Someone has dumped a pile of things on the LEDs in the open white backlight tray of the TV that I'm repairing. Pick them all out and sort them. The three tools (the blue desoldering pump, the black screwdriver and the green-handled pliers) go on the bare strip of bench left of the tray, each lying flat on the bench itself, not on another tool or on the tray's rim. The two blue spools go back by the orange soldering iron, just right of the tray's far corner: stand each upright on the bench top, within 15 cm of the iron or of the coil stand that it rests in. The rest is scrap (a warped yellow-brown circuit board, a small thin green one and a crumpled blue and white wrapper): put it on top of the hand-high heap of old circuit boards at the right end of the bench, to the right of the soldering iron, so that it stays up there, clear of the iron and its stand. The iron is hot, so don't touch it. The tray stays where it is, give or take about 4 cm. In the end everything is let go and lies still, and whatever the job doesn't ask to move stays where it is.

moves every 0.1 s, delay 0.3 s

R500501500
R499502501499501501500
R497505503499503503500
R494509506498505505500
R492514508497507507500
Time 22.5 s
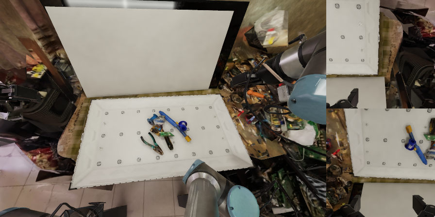C555 R581583339495587549401503484087 L399587311491588546401498485087

R489519510495509509500
R486523512494511511500
R483527513493513512500
R479531515491515514500
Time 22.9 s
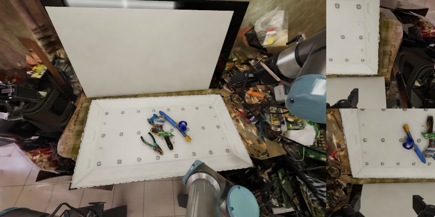C555 R579585340493588548401499488087 L399587311491588546401498485087

R476535515490517515500
R472539516489518515500
R468542515487520515500
R465545515486521515500
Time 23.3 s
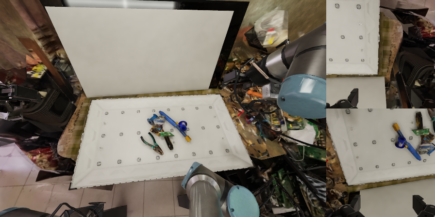C555 R576591343489589543401489498087 L399587311491588546401498485087

R461548513485523515500
R458551512484524515500
R455554509483525514500
R452556507482526513500
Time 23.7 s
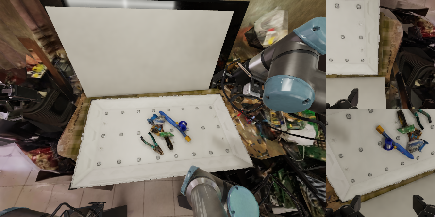C555 R568601347484592536404477516087 L399587311491588546401498485087

R449558503481527511500
R447559500480527510500
R446560496480527508500
R445560493480528507500
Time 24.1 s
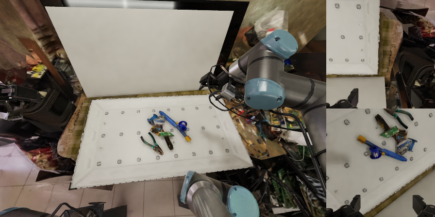C555 R558613349479594527413470539087 L399587311491588546401498485087

R445560489480528505500
R446560485480528503500
R447559482480527502500
R449558479481526500500
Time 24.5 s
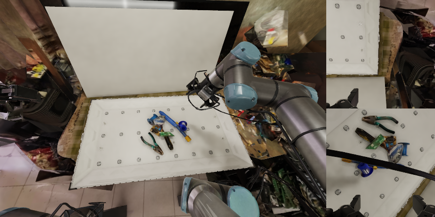C555 R545627349477596516427472562087 L399587311491588546401498485087

R450556476482526499500
R453554474483525497500
R456552472484524496500
R459549471485523496500
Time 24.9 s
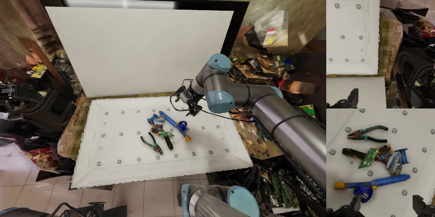C555 R532641345478597505444483581087 L399587311491588546401498485087

R463546470486521495500
R466542471487519495500
R470539472489518495500
R474534474490516495500
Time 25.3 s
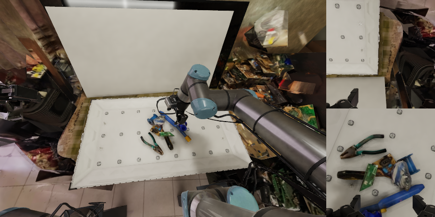C555 R522654339481598496461496592087 L399587311491588546401498485087

R478530477492514495500
R482525480493511495500
R486520483495509496500
R490514488496506497500
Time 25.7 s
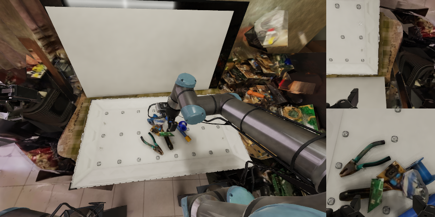C555 R514663332483598489476506597087 L399587311491588546401498485087

R494509492498504498500
R497505495
R498503497
R499502498
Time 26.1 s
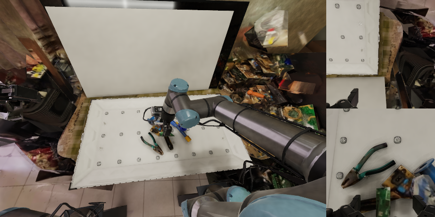C555 R511668328486598486484512598087 L399587311491588546401498485087

hold
hold
hold
hold
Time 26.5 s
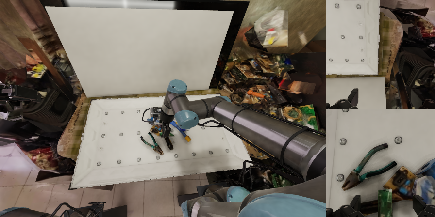C555 R510669327486598486486512598087 L399587311491588546401498485087

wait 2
R501502500500500500460
R501505500500500500460
R501508500500500500460
R501510500
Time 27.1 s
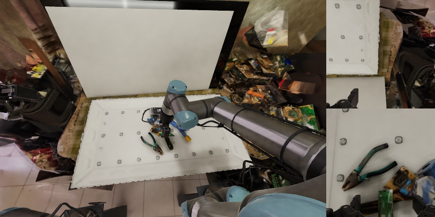C555 R510669327487598486486512598087 L399587311491588546401498485087

R501510500500500500470
R501511500500500500484
R501511500
R501511500
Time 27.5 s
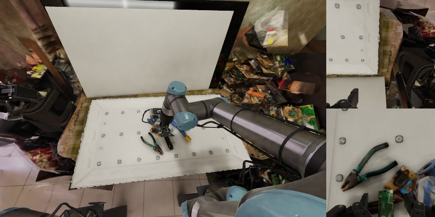C555 R510671327487598486486513598057 L399587311491588546401498485087

R501511500
R501511500
R501510500
R501510500
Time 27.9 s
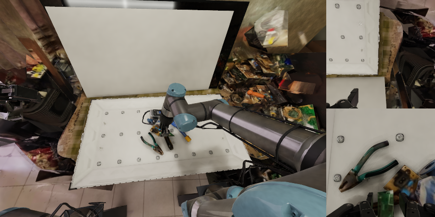C555 R510674326487598485486513598048 L399587311491588546401498485087

R501510500
R501510500
R501509500
R501509500
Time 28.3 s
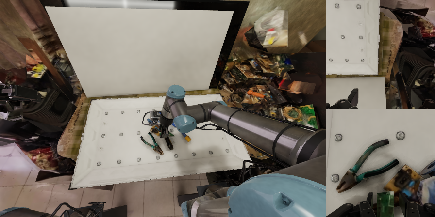C555 R510676326487598485486513598048 L399587311491588546401498485087

R501507500
R501505500
R501503500
R501502500
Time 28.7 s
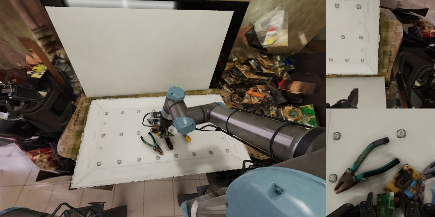C555 R510678326487598485486513598048 L399587311491588546401498485087

R501501500499500500460
R501501500499500500460
R501501500499500500460
hold
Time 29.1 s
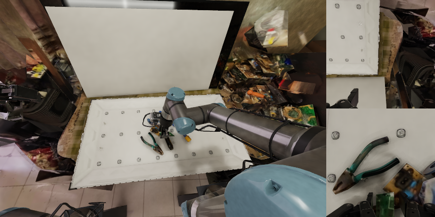C555 R510679326486598486486512598048 L399587311491588546401498485087

R502501499500500500461
R501500500500500500469
R501500500500500500469
R501500500500500500469
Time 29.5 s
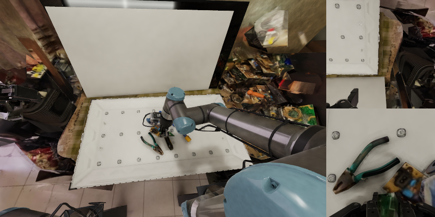C555 R510679326486598485485513598031 L399587311491588546401498485087

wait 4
R500494499
R500488499
R500484500
R499479501
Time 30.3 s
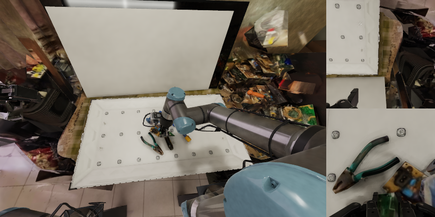C555 R510679326486598485485513598031 L399587311491588546401498485087

R499477502
R499475502
R499479502
R500478501
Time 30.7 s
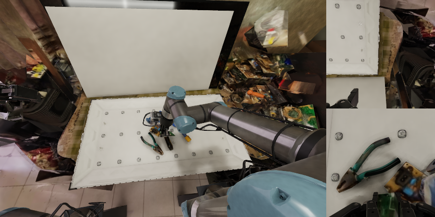C555 R511676326487598485485513598031 L399587311491588546401498485087

R500478501
R500476501
R499475501
R499474502
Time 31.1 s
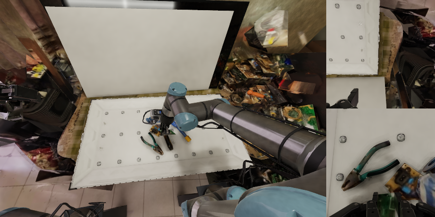C555 R511671326487598485485513598031 L399587311491588546401498485087

R499473502
R499474501
R500474501
R500474501
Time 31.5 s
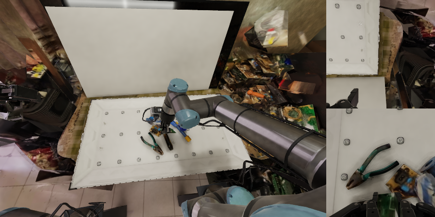C555 R511666326487598485485513598031 L399587311491588546401498485087

R500473501
R499473501
R499473501
R499473501
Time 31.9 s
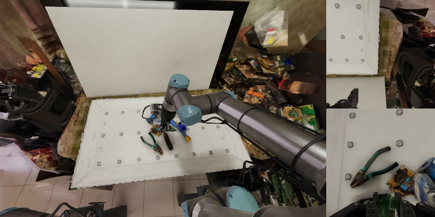C555 R511660326487598485485513598031 L399587311491588546401498485087

R499473501
R500478501
R500478501
R500478501
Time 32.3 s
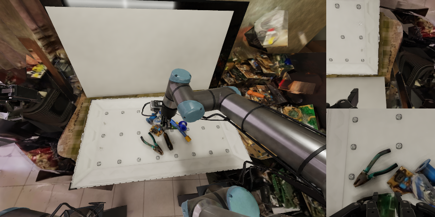C555 R511654326487598485485513598031 L399587311491588546401498485087

R499476501
R499478501
R499483501502492501490
R499489501503484503490
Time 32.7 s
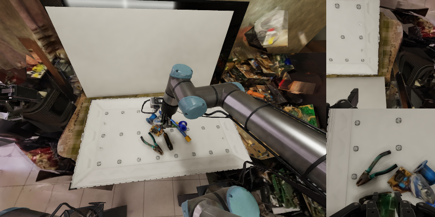C555 R511649326487598485485513598031 L399587311491588546401498485087

R500493501504477504490
R499496501504472504490
R499497501505470505490
R499497501505469505490
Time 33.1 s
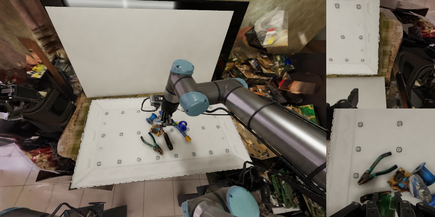C555 R511645326487598485480512597031 L399587311491588546401498485087

R499498501505468505490
R499498501505467505490
R499498501505467505490
R499498501505467505490
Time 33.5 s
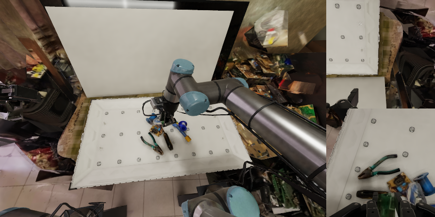C555 R511645326487598485457508590031 L399587311491588546401498485087

R499498500504475504490
R500498500503483503490
R500499500502490502490
R500499500501495501490
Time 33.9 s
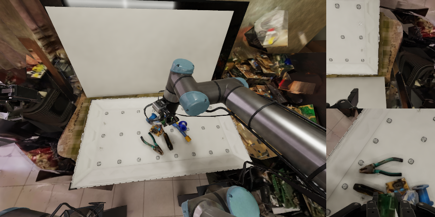C555 R511645326486598485434502575031 L399587311491588546401498485087

R499499500
R500498503
R503497508501499500490
R508494517501498500490
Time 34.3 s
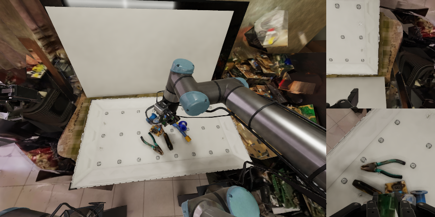C555 R511645326486598485426500567031 L399587311491588546401498485087

R515491529502496501490
R523488541503494501490
R531486553504491501490
R540483563505489501490
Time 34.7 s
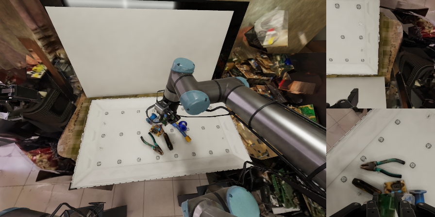C555 R511644328486598485425499566031 L399587311491588546401498485087

R550481572506488501490
R561479579506486501490
R572477584507485500490
R584476587507483500490
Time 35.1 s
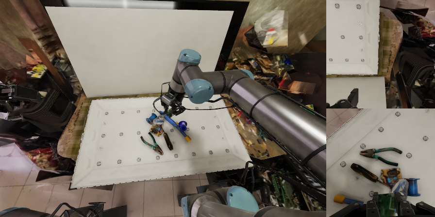C555 R518641339486598487420497561031 L399587311491588546401498485087

R595475588507482499490
R576481567505486499490
R585481565505486499490
R596481564505485499490
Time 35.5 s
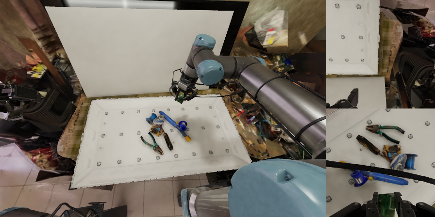C555 R534636359487599491413493550031 L399587311491588546401498485087

R613480566506483498490
R593484551505486499490
R604484549505485498490
R613484545504484498490
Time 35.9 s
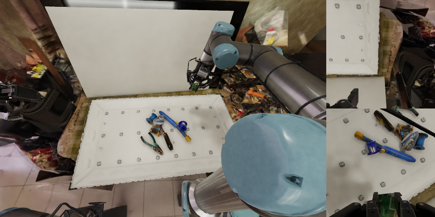C555 R554631376488599494408491537031 L399587311491588546401498485087

R630484543504482497490
R605487533503486497490
R614487527503485497490
R620488521503484497490
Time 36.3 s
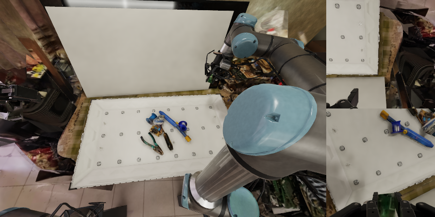C555 R580627389490599497403491524031 L399587311491588546401498485087

R633488516503483496490
R606490511502487497490
R610491505502486497490
R612492499501486497490
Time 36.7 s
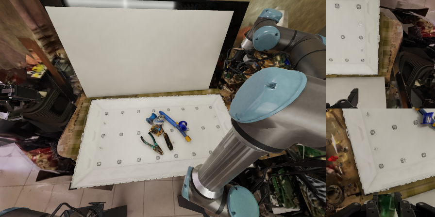C555 R608623397493600499401493511031 L399587311491588546401498485087

R619492493501485497490
R621492487501485497490
R617493482501486497490
R608494479500487497490
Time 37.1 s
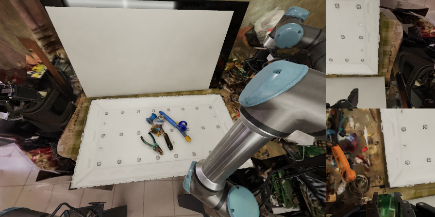C555 R635621399495600500400495498031 L399587311491588546401498485087

R595495478500489497490
R581496479500491497490
R564498482500493498490
R546498486500495499490
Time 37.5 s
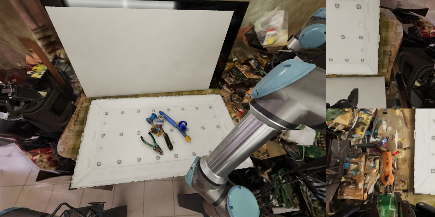C555 R663619396498600500401498485031 L399587311491588546401498485087

R529499491500497499490
R517500495
R509500498
R505500499
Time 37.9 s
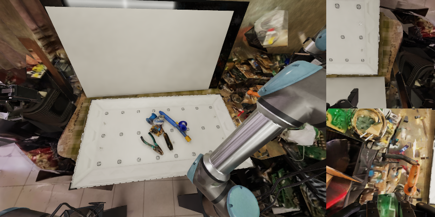C555 R680619392499600500402500479031 L399587311491588546401498485087

R503500500
hold
hold
hold
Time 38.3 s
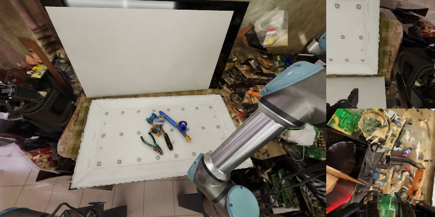C555 R683619391500600500403500477031 L399587311491588546401498485087

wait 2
R499506502
R499511505
R499516507
R499521509
R498521509
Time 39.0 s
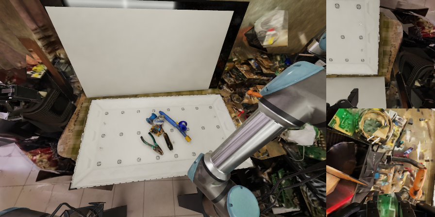C555 R683619391500600500402500478031 L399587311491588546401498485087

R499522509
R499523508
R499524508
R499525508
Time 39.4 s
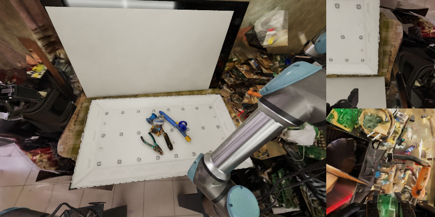C555 R683623393500600500402500478031 L399587311491588546401498485087

R498521506
R498521505
R498522503
R498521502
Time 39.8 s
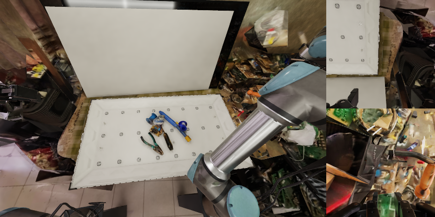C555 R684628395500600500402500478031 L399587311491588546401498485087

R498522501
R498523501
R498522501
R498523500
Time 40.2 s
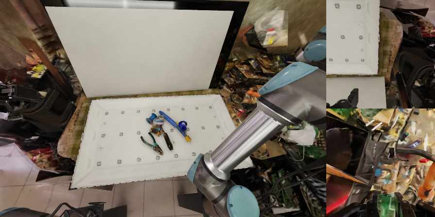C555 R683633396500600500402500478031 L399587311491588546401498485087

R498524500
R498522500
R498522500
R498522500
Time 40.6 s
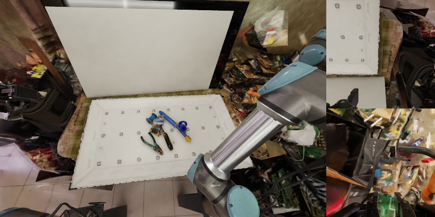C555 R683638396500600500402500478031 L399587311491588546401498485087

R498521500
R498521500
R498516500499499500514
R499511500499499500511
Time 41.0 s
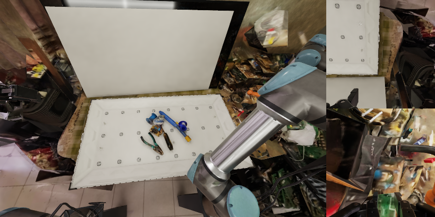C555 R683643396500600500402500478031 L399587311491588546401498485087

R499507500499499500511
R498504500500499501511
R498503500500500501511
R498502500
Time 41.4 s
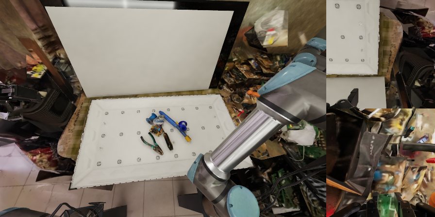C555 R683647396500600500402500478031 L399587311491588546401498485087

R498502500
hold
hold
hold
